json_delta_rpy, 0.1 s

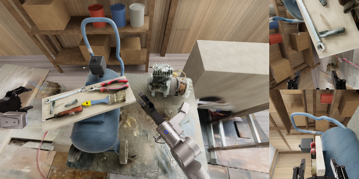R 404 -13 319, 81 58 0, 0 1 -100, 59. L 380 461 361, 70 -12 -70, -69 14 -71, 70. Camera 145 3 800, 54 3 -84, 2 -100 -2

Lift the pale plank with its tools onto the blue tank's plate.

{"right": {"position": {"x": 0.1, "y": 0.5, "z": 0.3}, "grip": 0.86}, "left": {"position": {"x": -0.4, "y": -0.2, "z": 0.4}}}
